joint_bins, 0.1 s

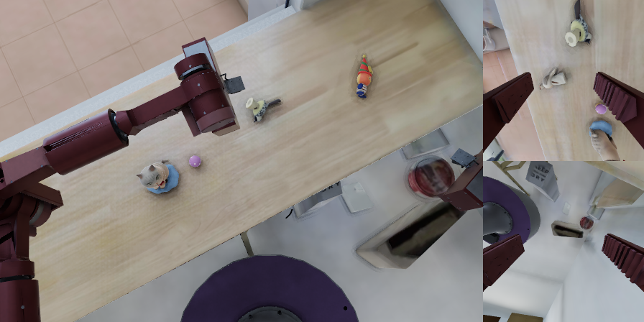R joints 155 -36 -112 -116 80 127 6, 317 -417 82, 0 1 -100, 63 -78 -1, 92. L joints -9 86 -10 -80 -74 89 4, 543 43 110, 15 -12 -98, -97 -21 -13, 71. Camera 224 45 1044, 19 -3 -98, -13 -99 0

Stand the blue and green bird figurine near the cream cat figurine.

128 128 128 128 128 128 128 255 124 135 138 125 135 129 141 192
